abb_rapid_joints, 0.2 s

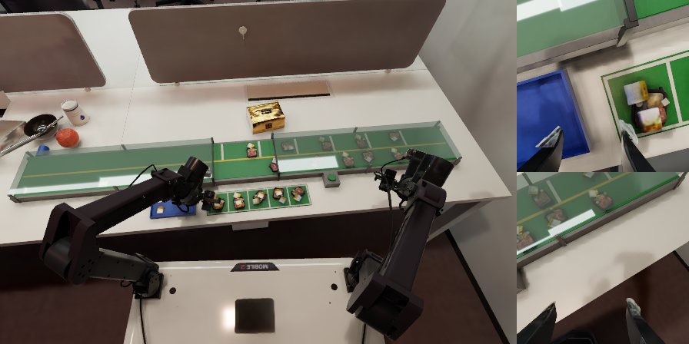R joints -35 51 48 -46 -7 -6, 225 -434 167, 57 -28 -77, -44 -90 0, 57. L joints -31 76 46 -41 -8 -17, 249 178 46, 30 -5 -95, -22 -97 -2, 52. Camera -166 0 866, 54 -2 -84, -3 -100 1
T_ROB_R: MoveAbsJ [-34.8,50.6,47.6,-46.0,-6.7,-6.1], vmax, fine, tool0;
T_ROB_R: g_MoveTo 57.1;
T_ROB_L: MoveAbsJ [-31.2,76.5,46.1,-40.6,-8.2,-16.5], vmax, fine, tool0;
T_ROB_L: g_MoveTo 52.0;

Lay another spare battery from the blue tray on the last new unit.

T_ROB_R: g_MoveTo 57.7;
T_ROB_L: MoveAbsJ [-23.3,71.0,41.8,-41.4,-5.8,-12.3], vmax, fine, tool0;
T_ROB_L: g_MoveTo 53.2;
